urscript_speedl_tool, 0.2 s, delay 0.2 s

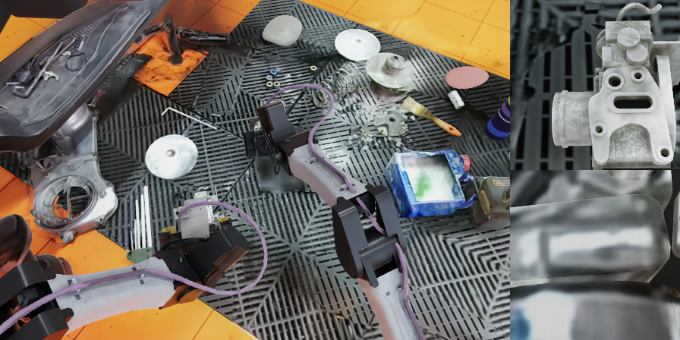R 44 829 587, -9 74 67, 99 -1 15, 93. L -125 781 322, -17 59 79, 98 1 20, 94. Camera 854, 0 86 51, 100 0 0

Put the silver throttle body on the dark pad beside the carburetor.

speedl(in_tool([0.013, 0.001, -0.110, 0.01, -0.01, 0.01]), a=5) # right
rq_move(0) # right
speedl(in_tool([-0.001, -0.001, 0.062, 0.00, -0.01, -0.01]), a=5) # left
rq_move(0) # left
